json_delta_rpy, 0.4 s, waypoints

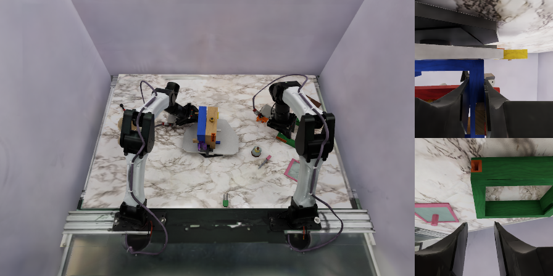R 364 -328 74, -14 -23 -96, 84 -54 1, 35. L 441 63 72, -2 -70 -72, 100 -4 1, 16. Camera -162 46 951, 50 -1 -87, -1 -100 1

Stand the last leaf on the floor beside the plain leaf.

{"right": {"position": {"x": -0.1, "y": -0.1, "z": -0.2}, "rotation": {"roll": 0.0, "pitch": -0.1, "yaw": 0.1}, "grip": 0.44}, "left": {"position": {"x": -1.6, "y": -3.0, "z": -0.8}, "rotation": {"roll": -0.1, "pitch": 0.2, "yaw": -0.1}, "grip": 0.00}}
